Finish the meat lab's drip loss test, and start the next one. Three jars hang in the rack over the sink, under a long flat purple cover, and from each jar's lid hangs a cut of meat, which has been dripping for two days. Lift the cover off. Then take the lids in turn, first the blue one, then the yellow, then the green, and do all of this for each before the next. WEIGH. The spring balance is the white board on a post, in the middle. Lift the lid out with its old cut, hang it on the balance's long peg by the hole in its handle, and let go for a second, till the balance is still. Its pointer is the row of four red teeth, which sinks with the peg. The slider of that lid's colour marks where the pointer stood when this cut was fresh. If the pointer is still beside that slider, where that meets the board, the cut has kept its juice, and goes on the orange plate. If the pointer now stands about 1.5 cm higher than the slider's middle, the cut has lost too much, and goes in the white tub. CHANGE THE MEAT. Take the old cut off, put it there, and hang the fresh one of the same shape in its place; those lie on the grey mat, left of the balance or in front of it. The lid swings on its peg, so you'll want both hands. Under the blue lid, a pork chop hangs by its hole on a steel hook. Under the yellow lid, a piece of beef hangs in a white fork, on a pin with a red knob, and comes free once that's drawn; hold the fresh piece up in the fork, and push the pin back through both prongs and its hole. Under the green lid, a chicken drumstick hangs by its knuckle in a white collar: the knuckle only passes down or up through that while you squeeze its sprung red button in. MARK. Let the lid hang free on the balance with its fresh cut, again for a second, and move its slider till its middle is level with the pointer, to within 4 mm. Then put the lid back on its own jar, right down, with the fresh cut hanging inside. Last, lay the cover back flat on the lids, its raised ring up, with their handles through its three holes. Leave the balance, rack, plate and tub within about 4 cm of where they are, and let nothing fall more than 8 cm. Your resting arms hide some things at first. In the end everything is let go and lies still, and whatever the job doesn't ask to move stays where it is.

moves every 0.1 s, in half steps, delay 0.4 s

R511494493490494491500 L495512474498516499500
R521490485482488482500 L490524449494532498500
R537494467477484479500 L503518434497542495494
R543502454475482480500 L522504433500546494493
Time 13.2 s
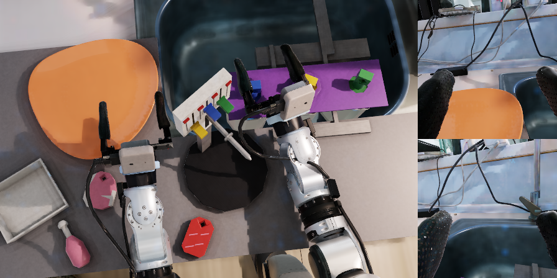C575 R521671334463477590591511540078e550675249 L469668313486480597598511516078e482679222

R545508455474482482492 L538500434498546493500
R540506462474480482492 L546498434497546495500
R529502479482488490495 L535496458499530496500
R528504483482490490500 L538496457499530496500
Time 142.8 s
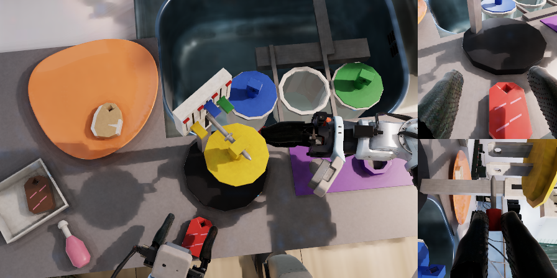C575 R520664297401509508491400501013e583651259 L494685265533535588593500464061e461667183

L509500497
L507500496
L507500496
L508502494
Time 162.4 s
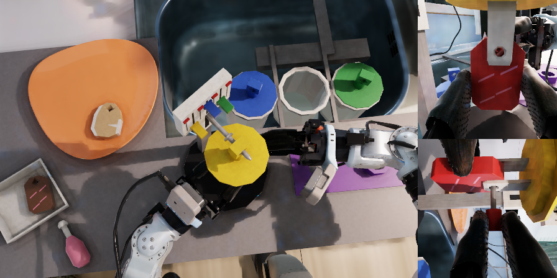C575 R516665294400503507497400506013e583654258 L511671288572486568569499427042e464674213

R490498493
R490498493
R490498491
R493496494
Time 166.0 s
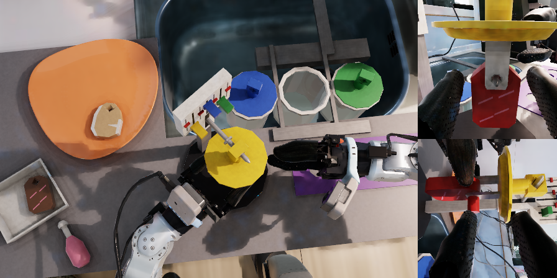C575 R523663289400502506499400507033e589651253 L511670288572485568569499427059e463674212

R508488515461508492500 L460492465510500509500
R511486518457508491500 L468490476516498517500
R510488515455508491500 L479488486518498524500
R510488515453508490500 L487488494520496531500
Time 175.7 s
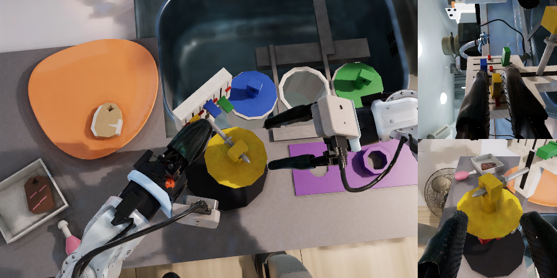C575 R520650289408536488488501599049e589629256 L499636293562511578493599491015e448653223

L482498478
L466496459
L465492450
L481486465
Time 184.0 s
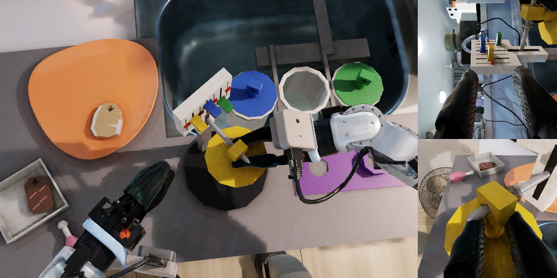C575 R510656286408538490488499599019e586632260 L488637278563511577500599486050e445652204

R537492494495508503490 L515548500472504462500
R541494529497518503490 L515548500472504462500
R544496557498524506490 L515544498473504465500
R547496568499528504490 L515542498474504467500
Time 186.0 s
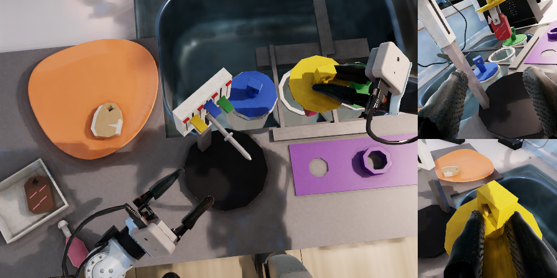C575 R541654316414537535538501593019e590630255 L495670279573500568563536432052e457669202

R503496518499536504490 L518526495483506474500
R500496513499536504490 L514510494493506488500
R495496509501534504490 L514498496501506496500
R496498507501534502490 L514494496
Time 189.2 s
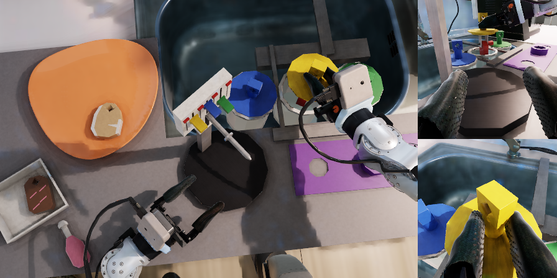C575 R545677328458537583589500545019e589641256 L499681278575493566566500425052e463674203

hold
R501524498
R501548498
R500556500
R504552501
R504546501
R504542499
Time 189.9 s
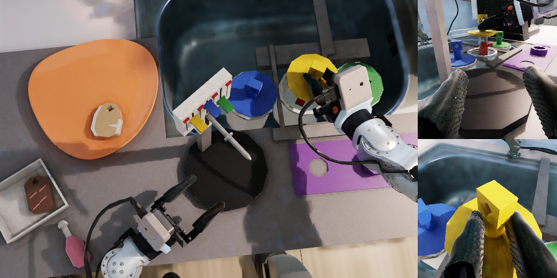C575 R544680328457536583589501545019e588644256 L500681278575493566566500425052e463674203

R502528499
R502522499
R499522498
R499524498
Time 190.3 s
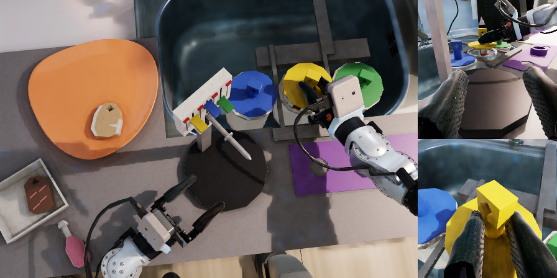C575 R545688328458536583589501545019e587648257 L500681278575493566566500425052e463674203

R499520496
R501514496
R501514496
R501514496497500497521
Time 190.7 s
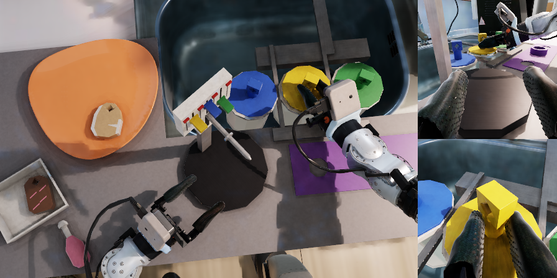C575 R545691328458536583589500545019e585651257 L500681278575493566566500425052e463674203

R502514494497500497521
R500512494497498497514
R498512493
R500512494
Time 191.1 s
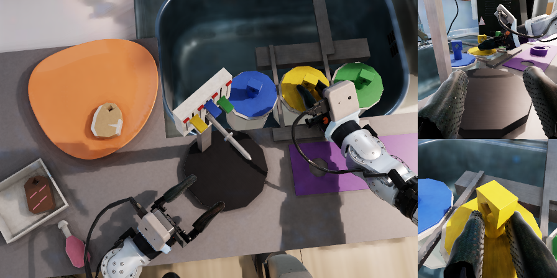C575 R545692328458535584589500545023e585652257 L500681278575493566566500425052e463674203

R500512494
R498512493
R500504494
R500496494
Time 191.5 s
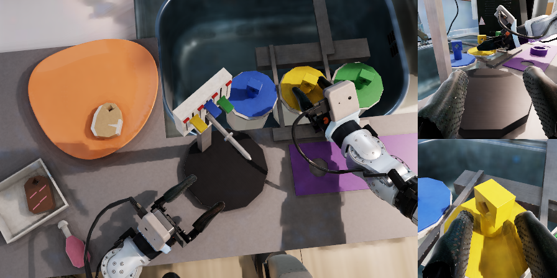C575 R545692328458535584589500545039e585652257 L500681278575493566566500425052e463674203

R498498493
R497502495
R497504497
R499504498
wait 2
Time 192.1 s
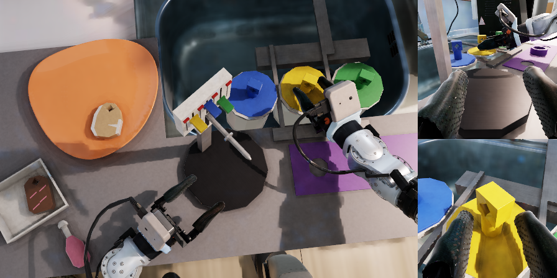C575 R545691328457535583589499546039e585651257 L500681278575493566566500425052e463674203

hold
hold
R499504498
R501504498
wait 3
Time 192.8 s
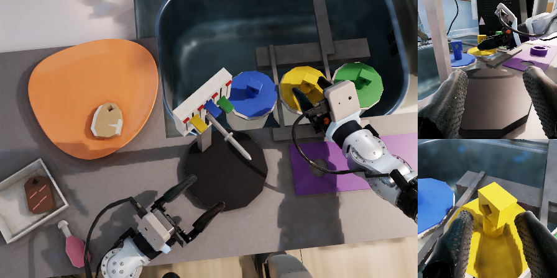C575 R545691328457535583589499546039e585651257 L500681278575493566566500425052e463674203

R515488477
R530472457
R524470453
R529480465500496506510
R550490473500496506510
R555494483501498504506
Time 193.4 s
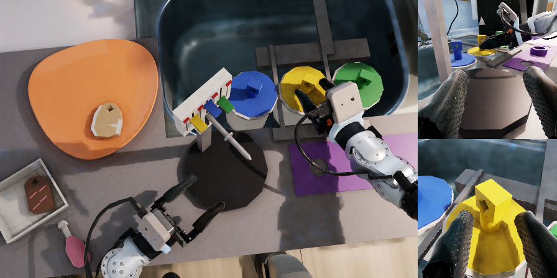C575 R549690325459537583589497545039e588648255 L500681278575493566566500425052e463674203

R557496490501496502500
R562500495
R570502498500498500500
R544500498
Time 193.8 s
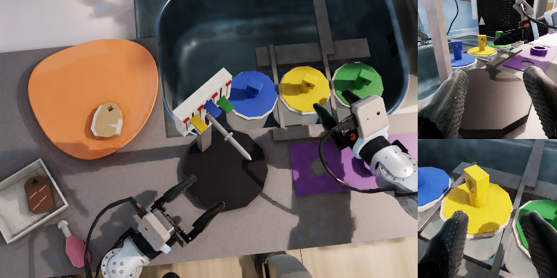C575 R556688319457537582588499547049e593643250 L500681278575493566566500425052e463674203

R538502505
R536504511500498500500
R540504512
R535506510
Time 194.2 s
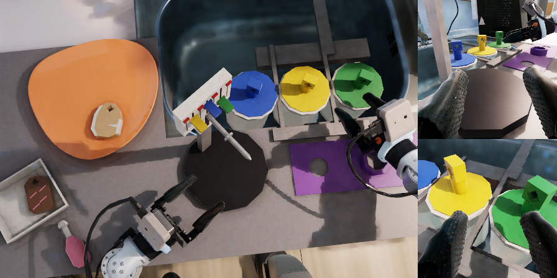C575 R564688318454537581587500550049e595642248 L500681278575493566566500425052e463674203

R527504508
R523504507500500500500
R523504507
R523504507
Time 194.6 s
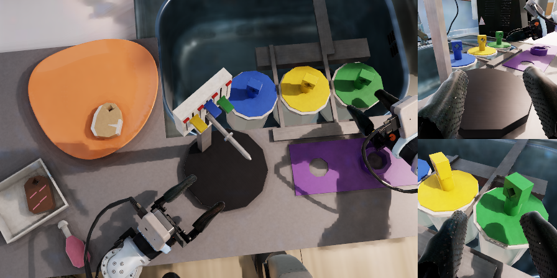C575 R569688319452537580586500551049e595642248 L500681278575493566566500425052e463674203

R525504507500500500500
R517502505
R513502504
R508502500
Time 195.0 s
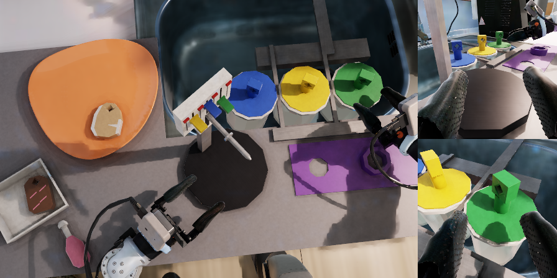C575 R572688321451536579585501552049e594644248 L500681278575493566566500425052e463674203

R510502501
R508502500
R508502500
R506502500
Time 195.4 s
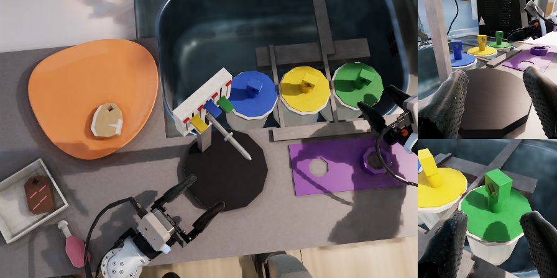C575 R574688321450536579585501553049e594644249 L500681278575493566566500425052e463674203

R506502500
R506502500
R506502500
R506502500
R506502500
R508502500
R506502500
R508502500
R506502500
R506504500
R506504500
R506502500
R506502500
R506502500
R506502500
R506502500
R506502500
R504502499
R502504499
R502504499
R502504499
R502504499
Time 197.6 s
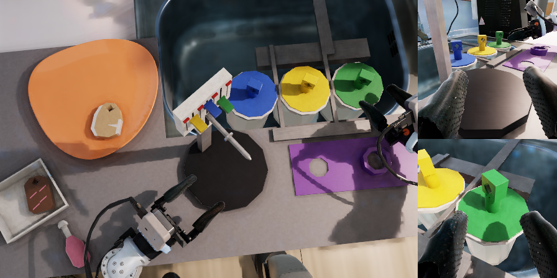C575 R574688321451536579585501553049e594644249 L500681278575493566566500425052e463674203

R501504498
hold
R492510514
R480516532
R478520537
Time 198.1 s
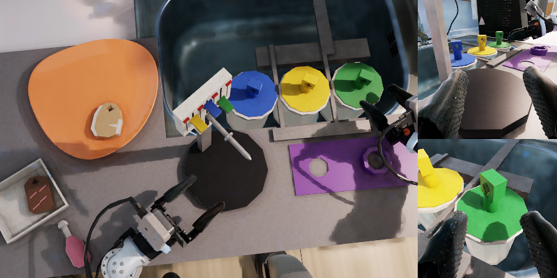C575 R575688322451536579585500553049e593645249 L500681278575493566566500425052e463674203

R485522531498500493500
R491522524498500493500
R489518522498498493500
R494514513
R498508506
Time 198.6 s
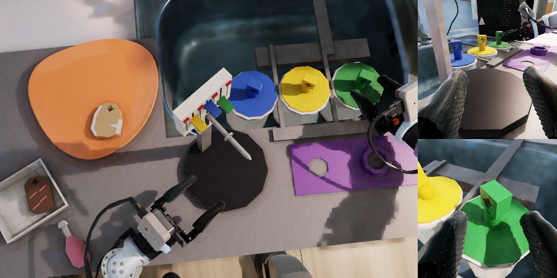C575 R571690327451534580586502552049e590649252 L500681278575493566566500425052e463674203

R498506499499498498460
R496504501499498498460
R494504498499498498474
R498504499499500498490
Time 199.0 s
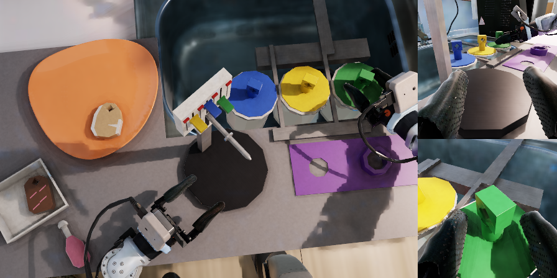C575 R570692331452536580586501551049e586651256 L500681278575493566566500425052e463674203

R496502499499498498490
R498502499499498498490
R498482499
R498460499
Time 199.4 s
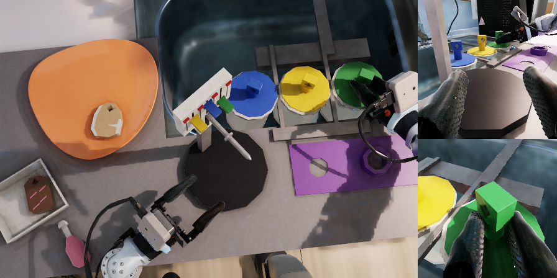C575 R569692331452536580586501551020e586651256 L500681278575493566566500425052e463674203

R494426500
R487402500
R485390500
R485388500
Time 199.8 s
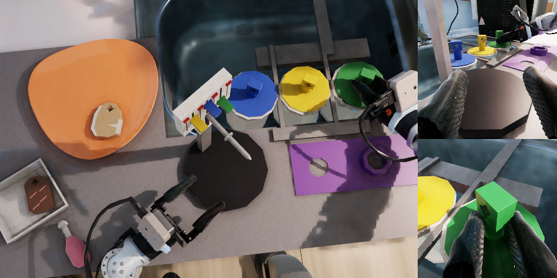C575 R570691331452537579586501551020e587649255 L500681278575493566566500425052e463674203

R485390500
R489390501
R492430500
R494468500
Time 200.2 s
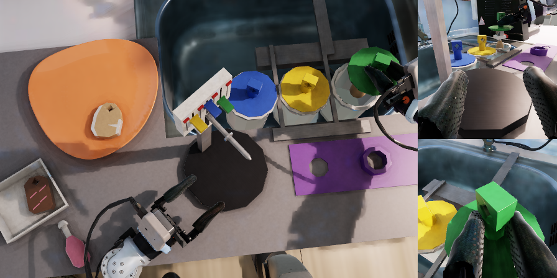C575 R571674331453538579586499552020e592638252 L500681278575493566566500425052e463674203

R496490501
R496486501
R495486503
R497486503
